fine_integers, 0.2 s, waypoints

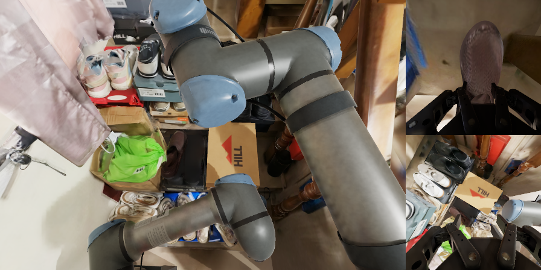R 468 1 901, 18 -18 -97, -86 -50 -6, 78. L 268 -260 56, -25 -11 -96, 15 -99 7, 50. Camera 129 4 1355, 50 4 -87, 4 -100 -2
46838,143,90061,26364,-15383,3742,7820,26808,-26035,5648,30174,2177,-3965,5029

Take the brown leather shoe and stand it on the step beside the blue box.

46838,150,90105,26441,-15298,3872,7834,25806,-25673,9944,30099,2148,-3970,6369
